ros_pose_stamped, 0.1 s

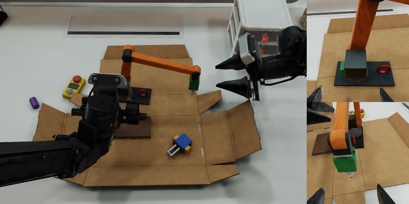R 507 -176 105, 9 94 -34, 100 -10 0, 57. L 453 86 84, 90 -10 -42, -10 -99 0, 63. Camera 11 -7 698, 58 0 -82, 0 -100 0
right_pose: {position: {x: 0.5066, y: -0.1758, z: 0.1050}, orientation: {x: -0.605, y: -0.552, z: -0.426, w: 0.385}}
right_gripper: {position: 0.0566}
left_pose: {position: {x: 0.4530, y: 0.0858, z: 0.0839}, orientation: {x: 0.842, y: -0.042, z: 0.537, w: 0.030}}
left_gripper: {position: 0.0625}

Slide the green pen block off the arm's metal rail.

right_pose: {position: {x: 0.5066, y: -0.1758, z: 0.1050}, orientation: {x: -0.604, y: -0.552, z: -0.426, w: 0.386}}
right_gripper: {position: 0.0562}
left_pose: {position: {x: 0.4665, y: 0.0830, z: 0.0777}, orientation: {x: 0.842, y: -0.047, z: 0.537, w: 0.029}}
left_gripper: {position: 0.0621}
